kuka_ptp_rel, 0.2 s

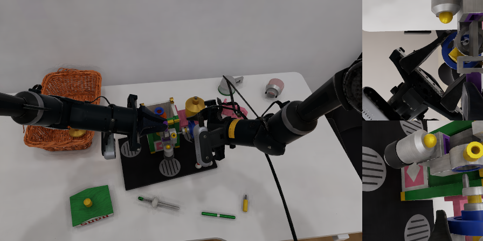R joints 20 120 -45 -35 -38 -55, 386 -80 151, 55 59 -59, 67 11 73, 49. L joints -16 127 -70 -90 55 -39, 376 2 192, 6 -89 -45, 100 4 4, 11. Camera 8 -5 695, 60 -7 -80, -11 -99 0

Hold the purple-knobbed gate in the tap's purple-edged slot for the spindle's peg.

R: GRIP(5.8)
L: PTP_REL {A1 0.03, A2 0.37, A3 -0.16, A4 -0.11, A5 0.02, A6 0.21}
L: GRIP(0.0)
